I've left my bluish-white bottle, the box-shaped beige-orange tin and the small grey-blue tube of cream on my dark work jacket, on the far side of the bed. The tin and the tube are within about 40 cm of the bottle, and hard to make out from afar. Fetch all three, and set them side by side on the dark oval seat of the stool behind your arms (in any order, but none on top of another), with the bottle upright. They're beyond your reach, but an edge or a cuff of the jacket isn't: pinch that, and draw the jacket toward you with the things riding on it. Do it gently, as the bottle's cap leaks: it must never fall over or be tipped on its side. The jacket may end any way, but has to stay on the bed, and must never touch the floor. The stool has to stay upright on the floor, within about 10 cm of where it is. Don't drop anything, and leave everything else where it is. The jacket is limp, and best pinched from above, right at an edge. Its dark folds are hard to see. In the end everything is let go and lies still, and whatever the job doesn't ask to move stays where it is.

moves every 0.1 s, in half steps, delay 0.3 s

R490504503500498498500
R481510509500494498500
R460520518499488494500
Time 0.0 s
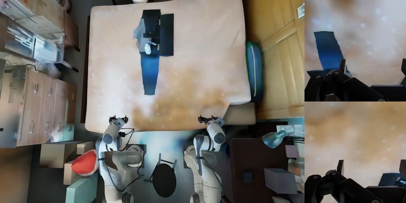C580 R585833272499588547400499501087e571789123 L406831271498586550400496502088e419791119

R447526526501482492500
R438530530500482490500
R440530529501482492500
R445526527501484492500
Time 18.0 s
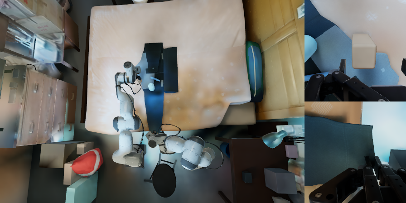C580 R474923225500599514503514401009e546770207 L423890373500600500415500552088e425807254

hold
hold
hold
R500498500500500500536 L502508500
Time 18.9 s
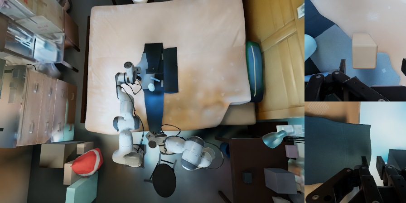C580 R474923223500599514503514401024e546770206 L424893373500600499415501552088e425808255

R500490502 L504544499
R500486502 L502540500
R502474500 L500528500502500500495
R502464498 L500520502
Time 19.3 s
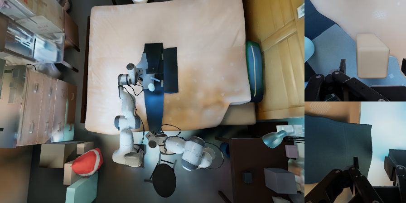C580 R474922224499599514504514401045e547769205 L427904373500600499415501553088e426812256

R506450499500502498506 L500506500500500500460
R512444502500504498506 L500500500500500500460
R522446511498506500518 L500500500500500500460
R528450514498508500514 L500500500500500500460
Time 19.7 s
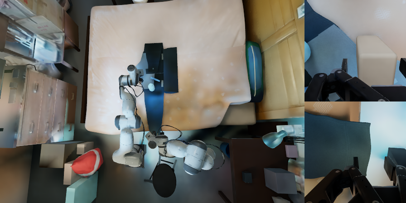C580 R474916223499599514503514401046e550767198 L427909373500600499415500553081e426813257

R540460522496512501526 L500500498500500500460
R543462528496514501517 L500500500500500500460
R548466535496516503522 L500494500500500500460
R550466533496518503516 L500488500500500500460
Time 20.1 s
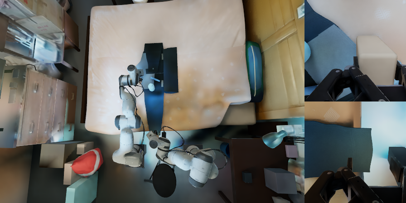C580 R477907225500599513499513401062e557764183 L427909373500600499415500553051e426814257

R550466533496518501507 L500472498500500500460
R549464531496516501500 L500458498
R548464533496516501500 L498442498
R550466533496518503500 L498436498
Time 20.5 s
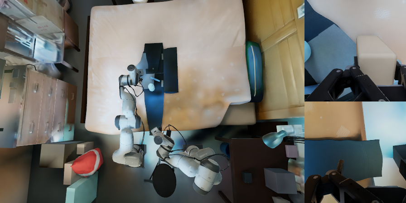C580 R488899232500599511484510402087e565763171 L427908374500600500415500553050e426813257

R550466533496518503500 L500438498
R552466535496518503500 L500446498
R552466535496520503500 L500464500
R550466535496520503500 L498476500
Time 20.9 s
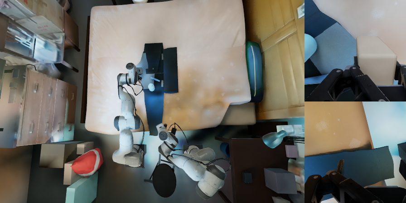C580 R498892239500600508470508405087e572764164 L427896374500600500415500553050e426809255

R550466533496518503500 L498490500
R550464533496518501500 L500496500
R550464535496520501500
R548464535496520501500
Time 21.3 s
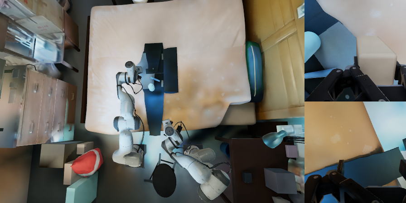C580 R508886245499600507457505410087e575766159 L427890374500600499415500553050e426808254

R530478522498510500500
R525482516500508500500
R525482516500510500500
R532480521498512500500
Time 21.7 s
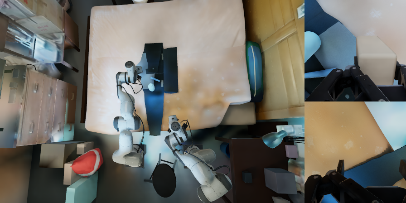C580 R518879253497600504444502417087e577767155 L427889374500600499415500553050e426808254

R521484515498506500500
R516488512498504500500
R516490510500504500500
R516488512500506500500
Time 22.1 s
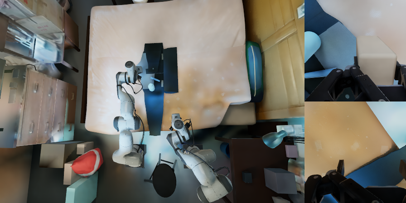C580 R523875256497600504438501422087e577768153 L427889374500600499415500553050e426808254

R513490508
R513492508498504500500
R513490508498504500500
R513490508500504500500
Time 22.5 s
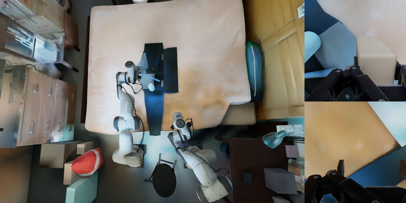C580 R525874258496600504435501424087e577768153 L427889374500600499415500553050e426808254

R509492507
R507496503
R504498501
hold
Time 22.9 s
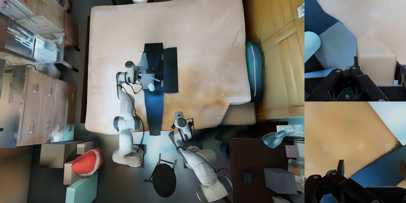C580 R527873259495600504433500426087e577768153 L427889374500600499415500553050e426808254

hold
hold
hold
hold
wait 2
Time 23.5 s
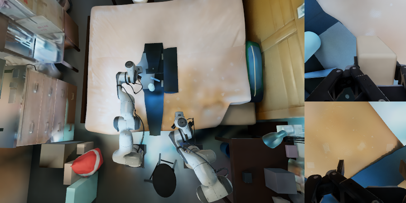C580 R528872259496600504433500426087e577768152 L427889374500600499415500553050e426808254

hold
L502498490500502500490
L507498481
L516494461500506500490
L522494448500508500490
L527494435502510500490
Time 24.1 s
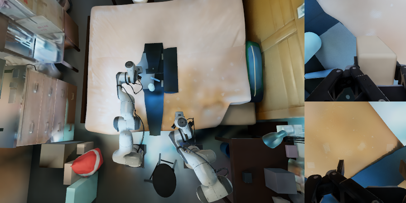C580 R528872259496600504433500426087e577768152 L427889372500600499415501553050e426806253

L526494433502510500490
L523496438502510500490
L525494441500510500490
L527494437500510500490
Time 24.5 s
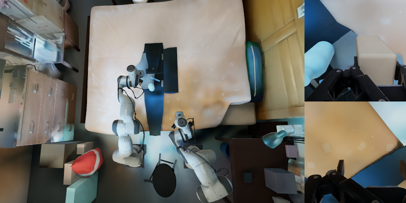C580 R528872259496600504433500426087e577768152 L432887362500600499418501558050e428794245

L527494437502510500490
L527492437502510500490
L527494435500510500490
L527494437500510502490
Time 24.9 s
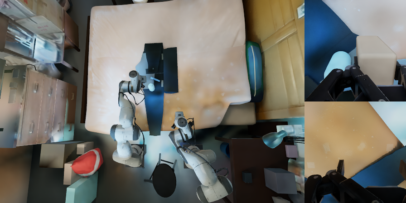C580 R528872259496600504433500426087e577768152 L438886349500600499423501563050e429784236

L527494437502510502490
L527494435502510500490
L527492437502510500490
R503500504 L527492437502512500490
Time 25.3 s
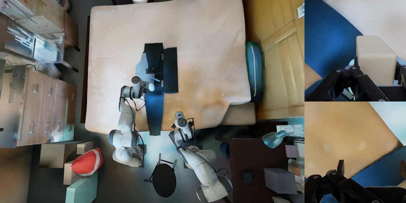C580 R528872259496600504433500426087e577768153 L443884336500600499427501569050e429776225

R507502509 L527494437500512500490
R510502513 L527494437500512500490
R515502520500502500500 L525492440502512500490
R520502527 L527492435502512500490
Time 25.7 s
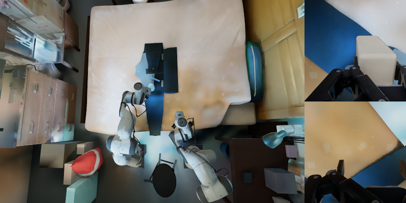C580 R528872260496600504433500426087e577768153 L449882323500600499433500574050e428770215

R523502531 L527494435502512500490
R528502538502502502500 L527492439502512500490
R535502543 L527492439500514500490
R537504545502502502500 L525494438500514500490
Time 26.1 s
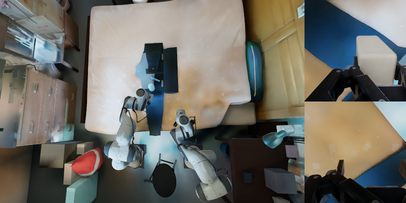C580 R532872264496600504432500427087e575767156 L455881310500600499439501579050e427766205

R538504549 L525492438500512500490
R538502553502502502500 L527492435502514500490
R543502554502504502500 L527492437502514500490
R538504553 L527494437502514500490
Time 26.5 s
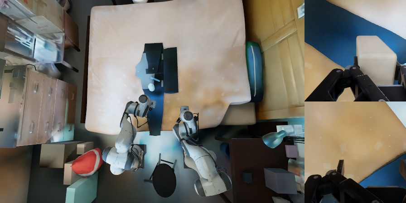C580 R539873273495600505431500428087e574765162 L460879297500600499447501585050e425763195

R532504552502502502500 L527494437500514500490
R530504550 L529492439500514500490
R517502548502502502500 L529492437500516500490
R505502548502504502500 L527492435502516500490
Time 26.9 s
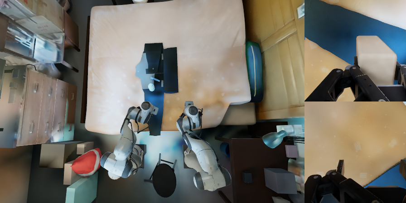C580 R548874284495600506429500430087e573763171 L466878284500600499455500589050e422762185

R497500545 L527494435500516500490
R484502543502504502500 L527492437500516500490
R470500541 L527492437500516498490
R461500538502502502500 L527492437502516498490
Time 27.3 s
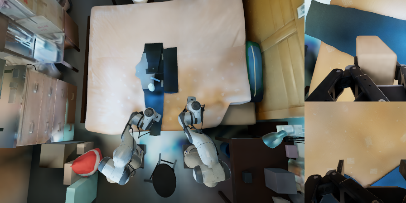C580 R551874293494600507428500431087e572762179 L471876273499600499464500593050e419762177

R451500538502504502500 L525492436500518500490
R443500537 L527492437500520500490
R434500534500504502500 L527492439500518500490
R439500536 L525492438500518500490
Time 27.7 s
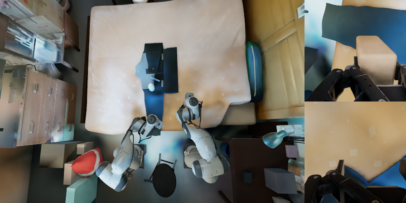C580 R546874302493599509426501433087e570762188 L477874258500600500477500597050e414764167

R443498537502504502500 L527492435500520500490
R440498533 L527494439500518500490
R439498536502502502500 L525494438502518500490
R439500538502504502500 L525494436500520500490
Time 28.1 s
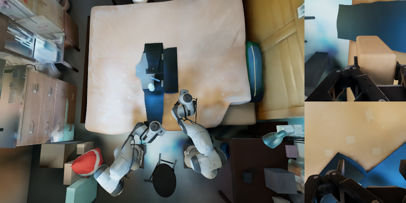C580 R534875309492599509424500435087e568763197 L483872246499600499491501600050e409766160

R441500535 L527492437500520498490
R438498534502502500500 L525494440500520500490
R439498536502504502500 L523496438500522500490
R441498535 L522496434500522500490
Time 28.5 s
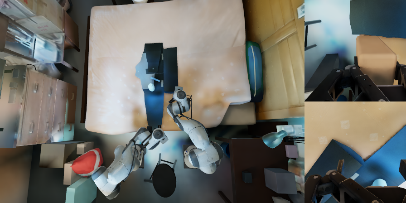C580 R522875317491599511423500437087e565765205 L489871232499600500506500600050e404768156

R441500535502504502500 L521496436500520498490
R439498536 L518498434502522500490
R438498532 L519500436502522500490
R438498534500504502500 L516500435500520500490
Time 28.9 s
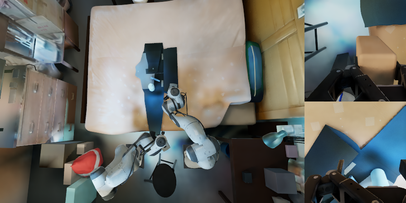C580 R510875324491599512421500438087e562769214 L494870219500600499521501598050e399770154

R439496538 L516502435500520500490
R438498534502502500500 L517502437500522500490
R438498534502504500500 L516502435500522500490
R437496536 L514502435500522500490
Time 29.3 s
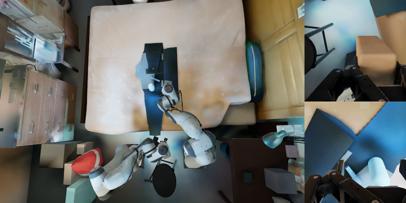C580 R498875331490599514420500440087e557773222 L498869206500600500536500593050e394771154

R441496535500502502500 L514502435500520500490
R441498535500504502500 L513508437500520500490
R438500534 L509516438500522500490
R440498531502502502500 L509518440500520498490
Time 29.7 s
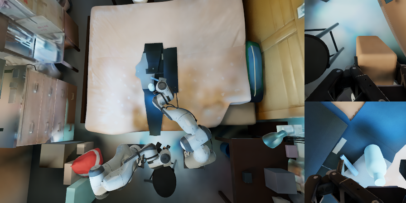C580 R485875339490598515418501442087e552780230 L501870192499600500551501586050e391772156

R448504528 L505526441500518498490
R458510527502504502500 L499532441500520500490
R459510522 L499534441502520500490
R464510518 L501534443500518498490
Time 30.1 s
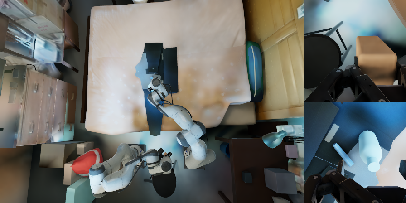C580 R474875346489598516417500444087e546788237 L503872179500600499564501577050e390771158

R474508512 L497536444500518500490
R477508512 L496538444500518500490
R483508507 L497538444500518500490
R490508502 L497538444500518498490
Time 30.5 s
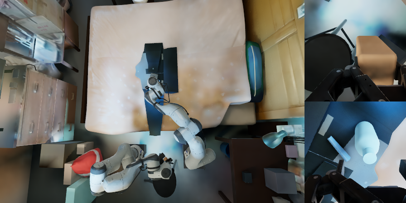C580 R467878350489598517416500445087e542795241 L502879166500600500574501567050e390771160

R496506501 L497538444500518498490
R496502499 L497538444500518498490
R494500499 L497538442500518500490
R494496499 L497538444500518500490
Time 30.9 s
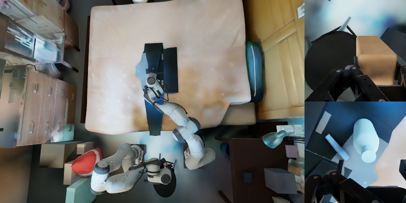C580 R465881351489598517416500445087e540798243 L501886154499600500582501557050e394768163

R494496499 L499536441500518500490
R496496499 L497536442500518500490
R496496499 L497536442500516500490e547492493
R496498499 L497536444500514498490e551494492
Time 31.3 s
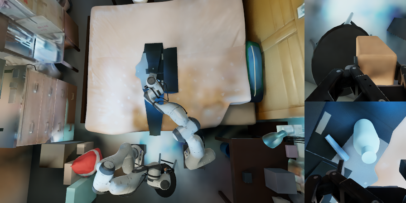C580 R465881352489598517416500445087e540798243 L500894142499600500589501545050e402766164

L499538443502516498490
L497538442502516500490
L499540443500514500490
L502540445500514500490
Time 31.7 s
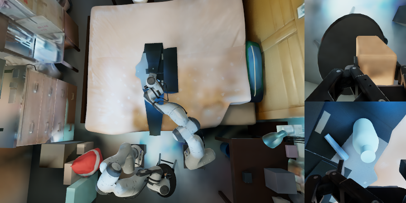C580 R464881351489598517416500445087e540798243 L499901130500600500594500534050e412765164

L499538452500514500490
L500538458500510500490
L501538469500508498490
L500536472500508498490
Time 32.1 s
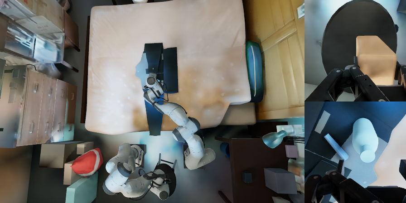C580 R464881351489598517416500445087e540798243 L498909118499600500597501523050e427764165

L501524482
L502518490
L498518490
L498520490500502500490
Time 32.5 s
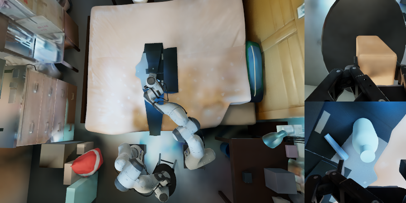C580 R464881351489598517416500445087e540798243 L498916112499600500598501517050e444766171

L503518493
L501514494
L499508494
L499510494
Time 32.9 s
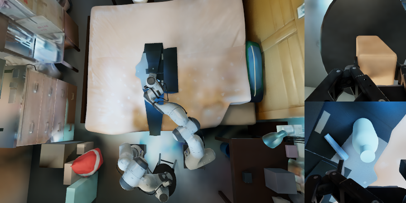C580 R464881351489598517416500445087e540798243 L498920111499600500599501517050e451769172

L502512498
L499512496
L499506496
hold
